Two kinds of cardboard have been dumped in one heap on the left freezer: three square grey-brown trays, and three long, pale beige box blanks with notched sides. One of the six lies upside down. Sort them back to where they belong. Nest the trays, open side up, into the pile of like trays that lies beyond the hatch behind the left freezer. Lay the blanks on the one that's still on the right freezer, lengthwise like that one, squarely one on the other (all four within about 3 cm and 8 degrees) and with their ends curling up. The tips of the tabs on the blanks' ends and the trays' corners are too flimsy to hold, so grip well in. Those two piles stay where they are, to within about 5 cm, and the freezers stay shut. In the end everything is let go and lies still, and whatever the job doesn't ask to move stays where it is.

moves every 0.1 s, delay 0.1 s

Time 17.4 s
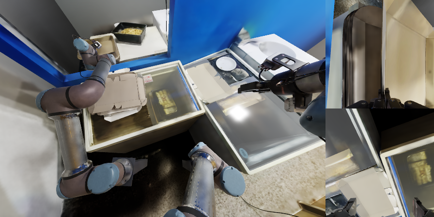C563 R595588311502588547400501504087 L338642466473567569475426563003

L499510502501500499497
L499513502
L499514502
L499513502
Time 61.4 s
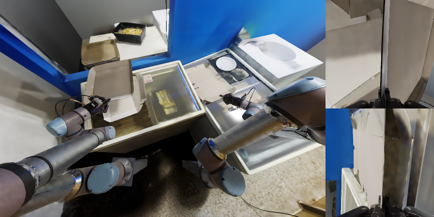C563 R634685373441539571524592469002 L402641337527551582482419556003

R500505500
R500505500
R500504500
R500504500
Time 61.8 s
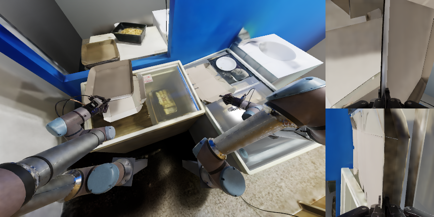C563 R634686373441539571524592469002 L402641337527551582482419556003

R500504500
R500505500
R500504500
R500503500
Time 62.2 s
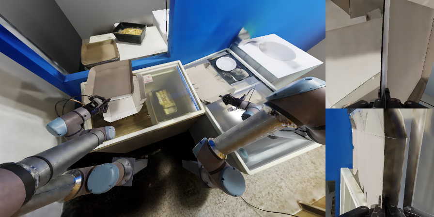C563 R634687372441539571524592469002 L402641337527551582482419556003

R500502500
hold
hold
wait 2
R501500501500500499514
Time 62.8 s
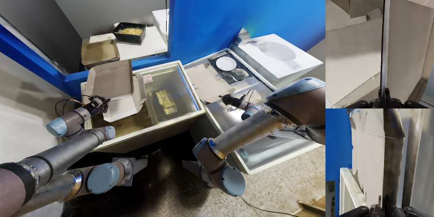C563 R634688372441539571524592469002 L402641337527551582482419556003

R502501501500500499514
R502500500500500499514
R502500500500500499514
R505497496500500500507
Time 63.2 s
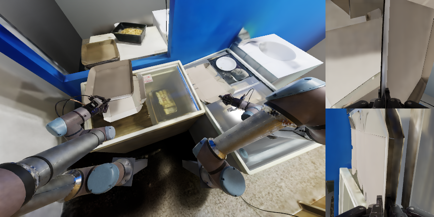C563 R635688373442540571525592469016 L402641337527551582482419556003

R509495491
R512492487
R513491487
R516477482
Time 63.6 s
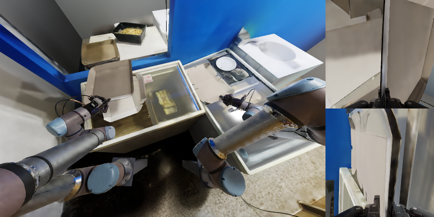C563 R636688371441540571525592469016 L402641337527551582482419556003

R520465477
R509448478499501499500
R497435480498502498500
R474433484495503496500
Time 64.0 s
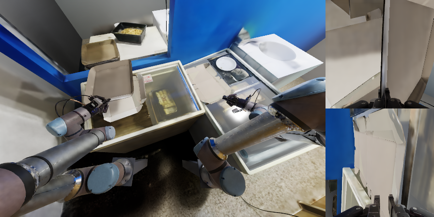C563 R640681366442540571525592469016 L402641337527551582482419556003

R456435487493504494500
R442439489491505493506
R433443490489506492506
R429445490489506491508
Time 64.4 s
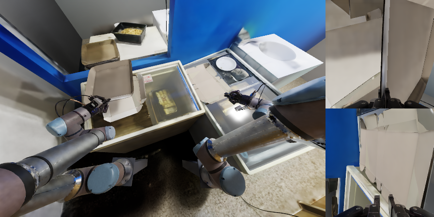C563 R629663363446548570528588462016 L402641337527551582482419556003

R445459493491505493508
R444459493491505493505
R442458493491505493505
R436454492490506493500
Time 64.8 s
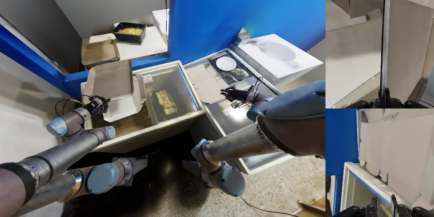C563 R616654362452556568532583454023 L402641337527551582482419556003

R432452491490506492505
R431451491489506492505
R439456491491505493500
R448462492492505494500
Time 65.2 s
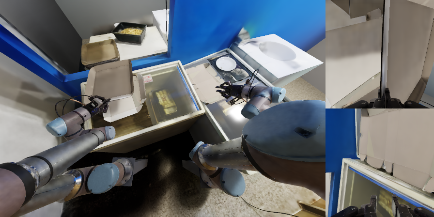C563 R601643360458564564535576446027 L402641337527551582482419556003

R463473494495503496500
R477483496497502497500
R487489498
R494494499
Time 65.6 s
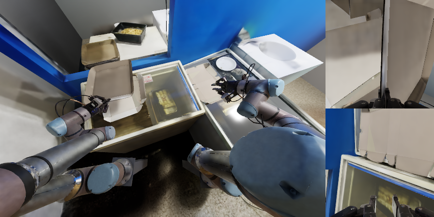C563 R591636359463569562536572441028 L402641337527551582482419556003

R497496499
R499498500
hold
hold
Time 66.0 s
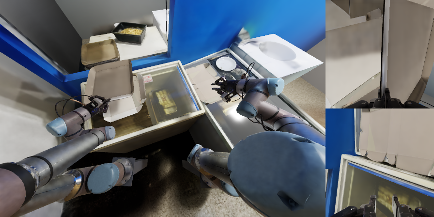C563 R590635359464570562536571440028 L402641337527551582482419556003

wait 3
L499500502
L497498509
L494496520500499500497
L490494533
L485492548499498500497
L480490562
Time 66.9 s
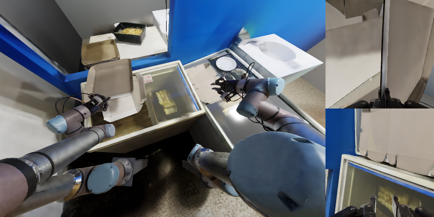C563 R590635359464570562536572440028 L401641341527551582481419556003

L475488575498497501497
L471487587498497501497
L466487596498496501497
L462487604498496501497
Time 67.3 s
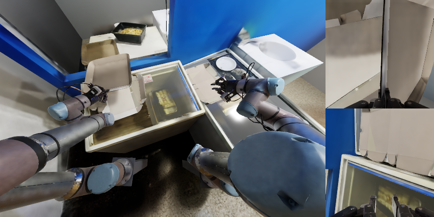C563 R590635359464570562536572440028 L396638358525552582480420557003

L458487610498496501497
L455488615497496501497
L452489617497496502497
L449491618497496502497
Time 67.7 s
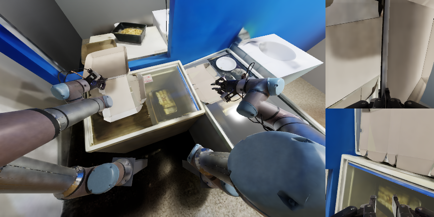C563 R590635359464570562536572440028 L386635384522554582479421558003

L447494616497496502497
L445496613497496501497
L445499609497495501497
L444501603497495501497
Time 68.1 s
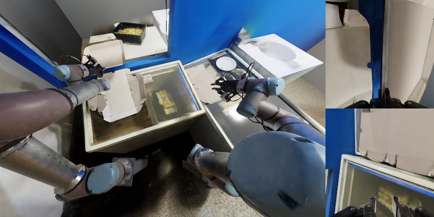C563 R590635359464570562536572440028 L373633416518556581478422559003

L445503596497495501497
L446505588497496501497
L448507580497496501497
L450509572497496501497
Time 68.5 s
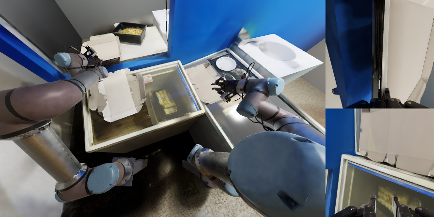C563 R590635359464570562536572440028 L362633437515558580477423560003

L453511563498496501497
L456512555498496501497
L460512547498497501497
L464512539498497501497
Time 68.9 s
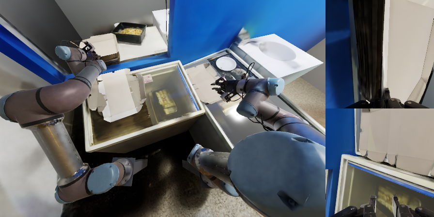C563 R590635359464570562536572440028 L351635453512560579475424561003

L469511532498498501497
L474510525
L480508518
L485506512499499501497
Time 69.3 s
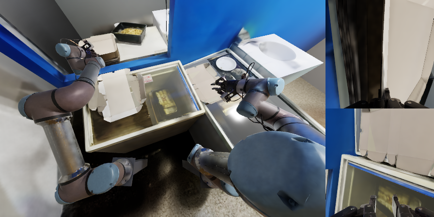C563 R590635359464570562536572440028 L343638462510561579475425561003

L491504507
L494503504
L497502502
L498502501
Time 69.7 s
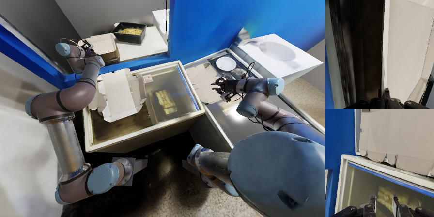C563 R590635359464570562536572440028 L341639464509561578475425561003

L499502501
L499501500
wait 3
L499505501
L498509502
L498513503
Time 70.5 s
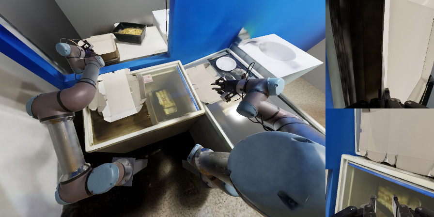C563 R590635359464570562536572440028 L340640464509562578475425562003

L498514504
L498514504
L498513504
L498512503
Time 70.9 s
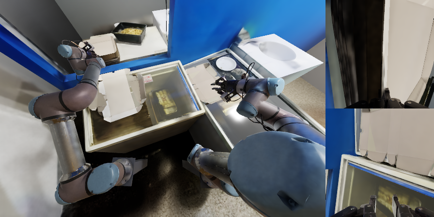C563 R590635359464570562536572440028 L340643465509562578475425562003

L498511503
L499509503
L499508502
L500507502
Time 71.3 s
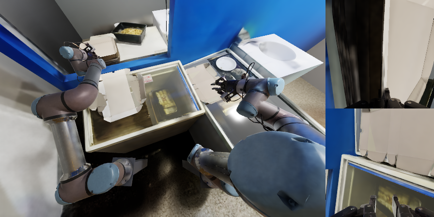C563 R590635359464570562536572440028 L339646466509562578475425562003

L500506501
L500506501
L500505500
L501505500
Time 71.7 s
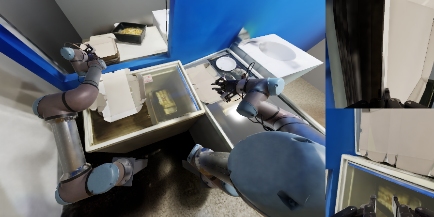C563 R590635359464570562536572440028 L339647466509562578475425562003

L501505500
L501505500
L501505500
L501505500
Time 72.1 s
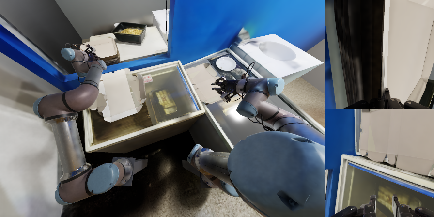C563 R590635359464570562536572440028 L339648466509562578475425562003

L501505500
L501505500
L501505500
L501505500
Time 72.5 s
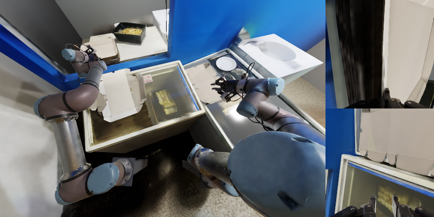C563 R590635359464570562536572440028 L339649466509562578475425562003

L501505500
L501505500
L501504500
L501503500
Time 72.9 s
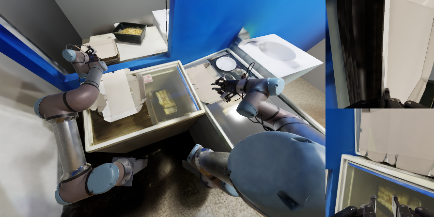C563 R590635359464570562536572440028 L339650466509562578475425562003

L501502500
L501502500
hold
hold
hold
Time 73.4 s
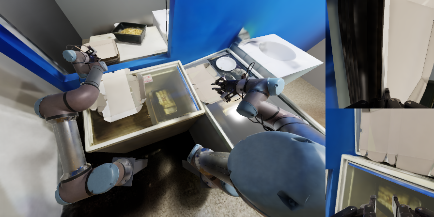C563 R590635359464570562536572440028 L339651466509562578475425562003

L501500500500500500514
L502499499500500500513
L501498499500500500513
L501497499500500500513
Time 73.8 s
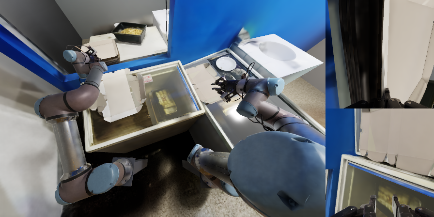C563 R590635359464570562536572440028 L339651466509561578475425561015

L500493492
L500487486
L499482479
L497477473
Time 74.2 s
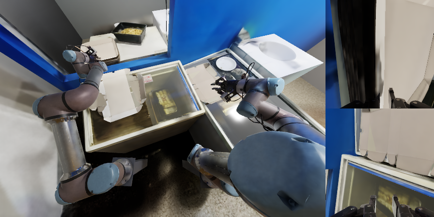C563 R590635359464570562536572440028 L340651464509562578475425562016

L499469470
L501463468
L506452463501500500507
L510443460501500500507
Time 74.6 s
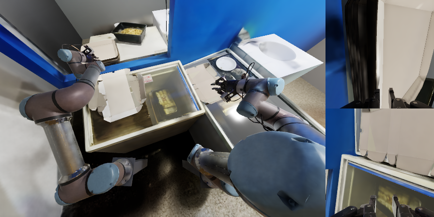C563 R590635359464570562536572440028 L339645458509562578475426562016

L512438457501500500512
L514435456501500500512
L512442461501500500507
L511449466500499500506
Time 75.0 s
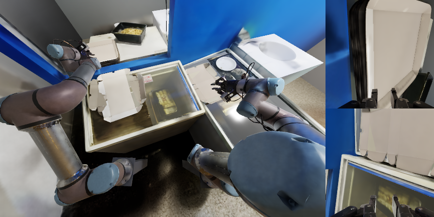C563 R590635359464570562536572440028 L342630447509561578475425561028

L507464476
L504476485
L502486491
L501491496
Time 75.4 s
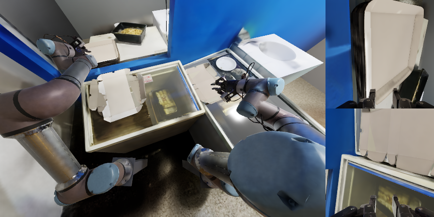C563 R590635359464570562536572440028 L344622442509562578474425562030

L501494498
L500496499
L500497499
L500498500
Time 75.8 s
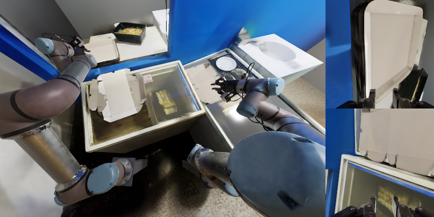C563 R590635359464570562536572440028 L344621441509562578474425562030

hold
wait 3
R497501501
R489503504499499500500
R476508509498498499500
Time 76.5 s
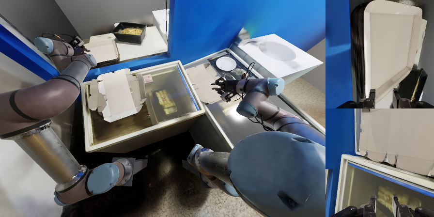C563 R589635359464570562536572440028 L344621441508562578474425561030

R459514514497497498500
R441519520496495498500
R422523524496494497500
R403527525496493496500
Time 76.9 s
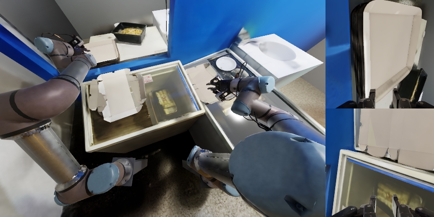C563 R581638362463572559538570440028 L344620441508562578474425561030

R384531524497493496500
R367534520498493496500
R393527514499494497500
R381528507501494497500
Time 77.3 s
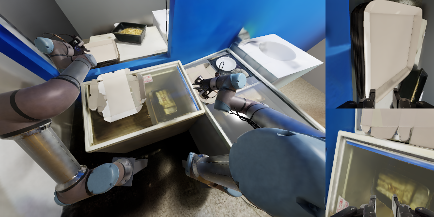C563 R555645368462575554544567440028 L344621441508562578474425561030

R367529498502494498500
R392523496502496499500
R374525486503496500500
R360526473504495502500
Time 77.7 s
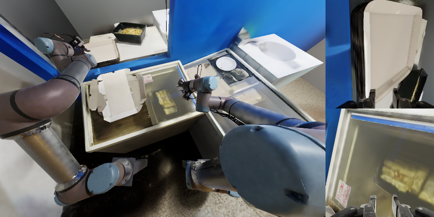C563 R526652369461575553548566443028 L344621441508562578474425561030

R386521476504496502500
R370523462504496504500
R405516469503497503500
R388519454504497505500
